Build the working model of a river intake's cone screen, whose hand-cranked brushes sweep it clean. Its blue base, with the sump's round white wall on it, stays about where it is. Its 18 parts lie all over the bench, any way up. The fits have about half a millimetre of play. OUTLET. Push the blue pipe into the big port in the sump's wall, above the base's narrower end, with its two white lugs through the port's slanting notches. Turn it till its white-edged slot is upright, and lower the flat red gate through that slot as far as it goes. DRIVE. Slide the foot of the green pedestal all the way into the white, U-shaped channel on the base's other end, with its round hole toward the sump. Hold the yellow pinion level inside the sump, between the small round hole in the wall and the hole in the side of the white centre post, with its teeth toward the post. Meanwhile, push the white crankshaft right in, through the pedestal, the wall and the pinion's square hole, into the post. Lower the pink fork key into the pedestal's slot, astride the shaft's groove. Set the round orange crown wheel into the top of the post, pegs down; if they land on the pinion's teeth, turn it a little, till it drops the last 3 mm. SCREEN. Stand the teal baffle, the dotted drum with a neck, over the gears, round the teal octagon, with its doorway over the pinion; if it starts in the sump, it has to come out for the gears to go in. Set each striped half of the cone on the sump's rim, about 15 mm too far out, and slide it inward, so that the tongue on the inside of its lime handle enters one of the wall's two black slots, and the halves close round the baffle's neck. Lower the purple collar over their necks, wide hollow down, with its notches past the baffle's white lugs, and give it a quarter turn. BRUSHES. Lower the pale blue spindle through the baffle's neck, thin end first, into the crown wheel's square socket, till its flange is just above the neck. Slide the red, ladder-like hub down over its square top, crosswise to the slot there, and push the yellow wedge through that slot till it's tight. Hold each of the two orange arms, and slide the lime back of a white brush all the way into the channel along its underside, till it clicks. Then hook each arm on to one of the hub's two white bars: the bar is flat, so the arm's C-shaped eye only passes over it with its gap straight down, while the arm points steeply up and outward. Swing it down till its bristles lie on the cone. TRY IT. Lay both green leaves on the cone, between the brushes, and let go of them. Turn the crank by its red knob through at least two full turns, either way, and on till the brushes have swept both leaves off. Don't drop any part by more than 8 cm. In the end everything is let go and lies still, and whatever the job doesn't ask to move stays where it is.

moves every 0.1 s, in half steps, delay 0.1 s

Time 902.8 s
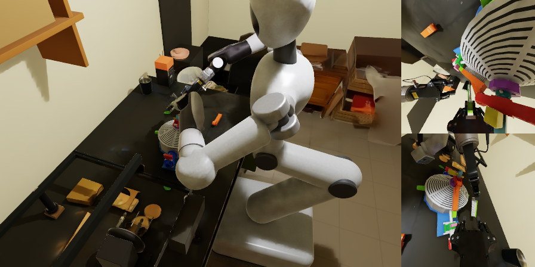C544 R480706526434547442426447542033e594642580 L466698511471557577424536445014e494657382

R585542506519506459500 L527454473496538501490
R590544507521504458500 L531458470496542501490
R590544507521504458500 L527464471497542503490
R590546507520506456500 L523472472495538504490
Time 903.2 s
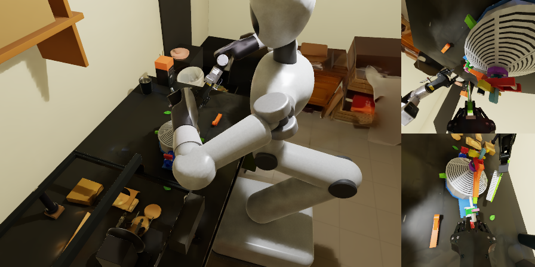C544 R498716528450574454414466539033e601637581 L474690506497559581411536471014e493649376

R589544505520506456500 L524478474494536502490
R587544504521504458500 L524480476496536501490e494480502
R574538503517502466500e494518500 L522484475496536501490e493482506
R562532498514502471500e491522498 L525484478496534501490
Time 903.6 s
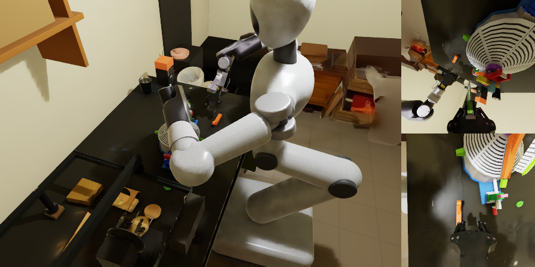C544 R516725531475592469409488540033e601637581 L482686501520561576406534497014e491643376

R549528496510504476500 L525488480496534501490
R532518495506500484500 L527494479496536501490
R514508498502500493500 L522500483497532503490
R503502497 L521502486497528503490
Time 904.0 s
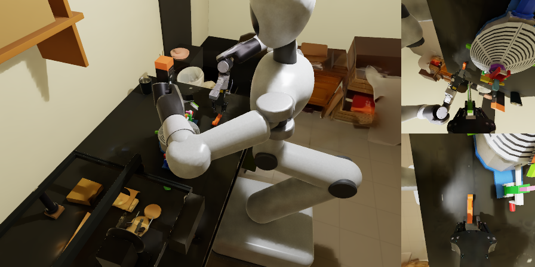C544 R525730531488596476409499541033e600640581 L488684496539563567408534521014e489638379

L516502489498520501490
L508502491498514501490
L503502495498508501490
hold
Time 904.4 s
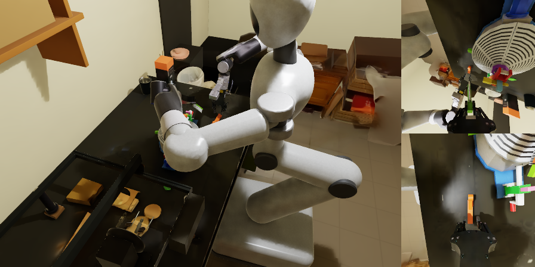C544 R525730531488596476409499541033e600640581 L492684494548564560412535533014e488635381

hold
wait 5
R499508498
R499514498
R499518496
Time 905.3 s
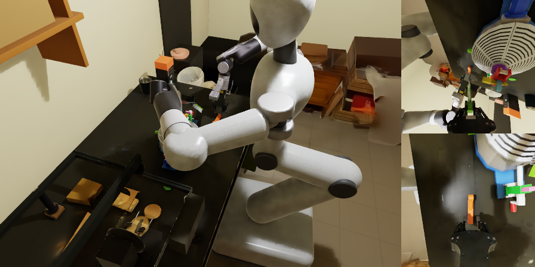C544 R526731531488596476409499541033e599640581 L491684494548564560412534533014e488635382

R499520496
R499520496
R497520497
R495520497
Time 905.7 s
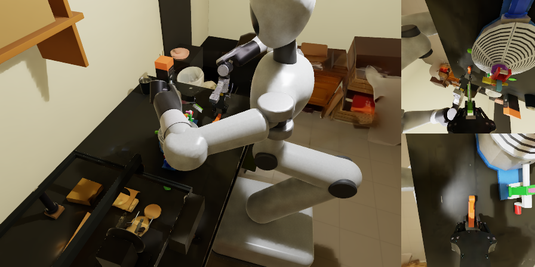C544 R526735530488596476409499541033e598642580 L491684494548564560412534533014e488635382

R497520497
R496520495
R496520495
R496520495
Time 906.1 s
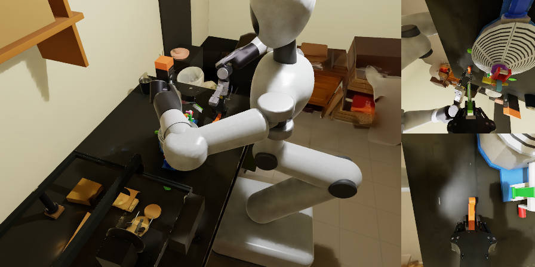C544 R525738529488596476409499541033e597644580 L491684494548564560412534533014e488635382

R497520497
R498512499
R498504501
hold
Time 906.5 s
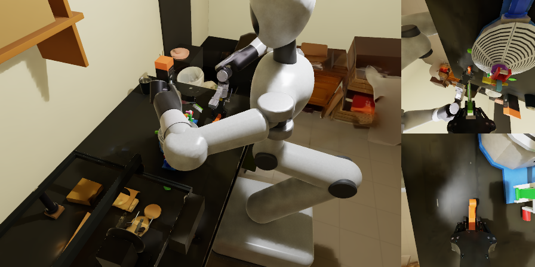C544 R525741528488596476409499541033e596645580 L491684494548564560412534533014e488635382

hold
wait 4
R498502501502498499467
R498502501502498499467
R496500501500500500480
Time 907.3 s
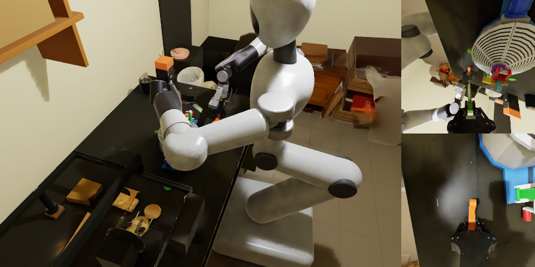C544 R525741528489597476409499541020e595645580 L491684494548564560412534533014e488635382

R498500501500500500483
R498500501500500500483
R498500501500500500483
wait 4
R498480501 L490486488500504506490
R498460501 L478472475499510511490
R495440497501498502490 L467460466498514513490
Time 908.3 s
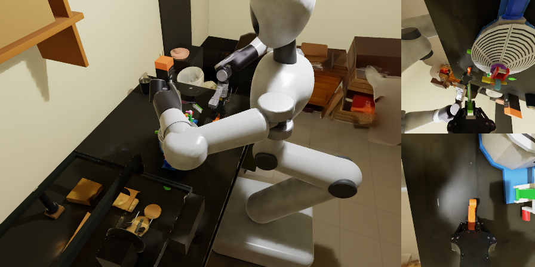C544 R525739528489597476409500541019e595645580 L491682492548566558413532536014e488633382

R494430495501494504490 L462456463496516516490
R485448486502484508490 L474474476498512513490
R479470477505476509490 L488496489498508509490
R475490459503466512490 L504520499497504505490
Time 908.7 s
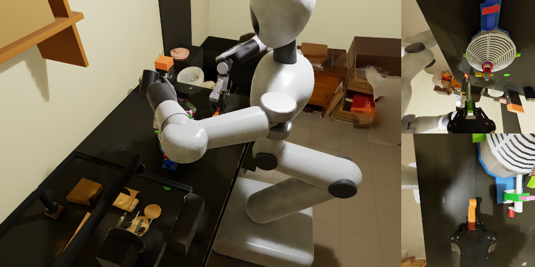C544 R523729527488597477406497534019e596642580 L485676487547571552414525544014e487627382

R473502450505458515490 L511528509
R474508449505456517490 L512522507
R473508450506454519490 L506510500e499490502
R475502457506454521490e481526493 Le501484502
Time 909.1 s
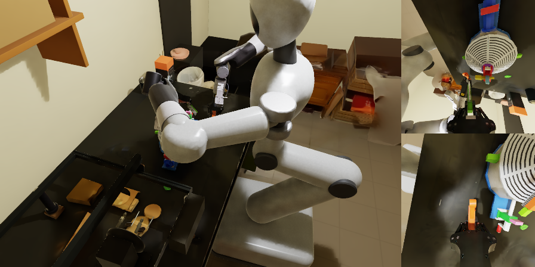C544 R517729518483596477401484504019e590646580 L486680487547573551414524545014e487627382

R476496461505454525490e492522494
R482492466504458526490 L503496503
R483488470504458528490 L503496503
R482484476507458529490
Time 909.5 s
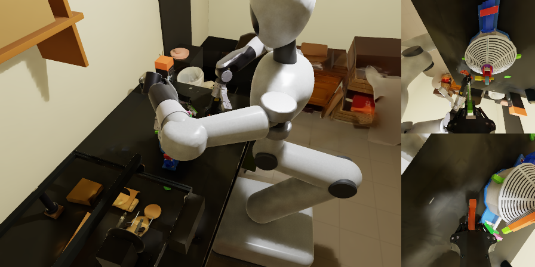C544 R512728511473593474410466471019e588648579 L486680487546573550414524545014e487625383

R484480482507460529490
R483478484505460530490
R485478486504460528490
R488480487504460528490 Le501484502
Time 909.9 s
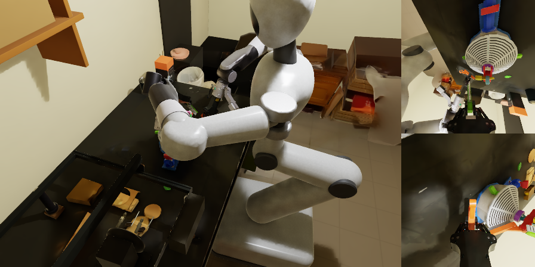C544 R508724507462587468433450445019e590646580 L486680487547572551414524545014e487625383

R488480489505460530490 Le501484502
R489482491506458527490
R489484493505458525490e515502500
R488486493506460527490e512506499
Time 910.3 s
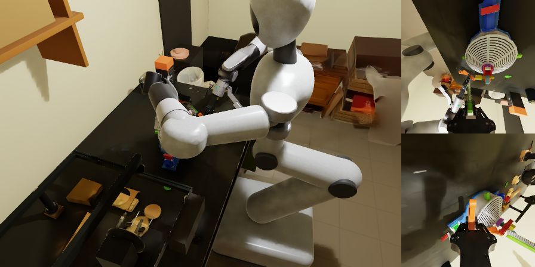C544 R505720504456579457466441427019e593644580 L486680487547572551414524545014e487624383

R491490492505460525490
R495490491507458525490
R490488495508458527490
R492488494507458525490
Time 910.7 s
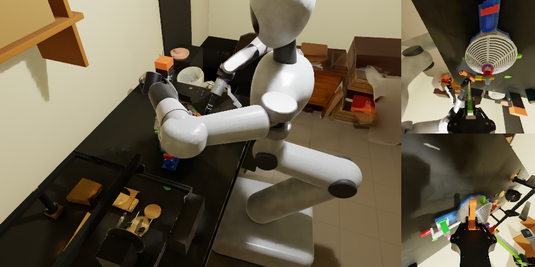C544 R504718502457572446503441419019e594645580 L486680487547573551414524545014e487623383

R492488494507458525490
R493488492507458525490 Le501486502
R493492492507458525490 Le501484502
R493492490507458525490
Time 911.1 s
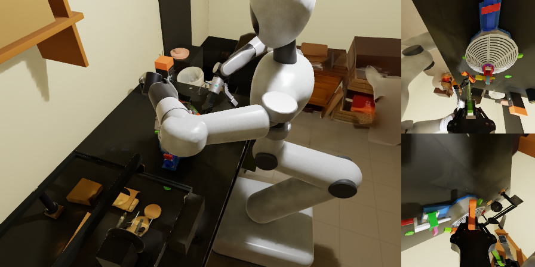C544 R503715500462568437539450423019e592645580 L487680487547572551414524545014e487622383

R495490491507458525490
R495488489507458525490e480516496
R493490492507458525490e477518494
R493492490506464521490
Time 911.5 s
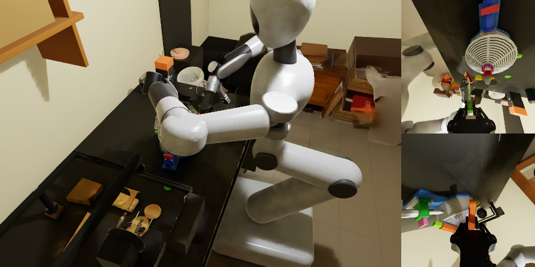C544 R502714498472566430570464438019e588647579 L486680487547573551414524545014e487622383

R493492492505470517490
R494492493502478514490
R494494495503484510490
R497498497501492504490
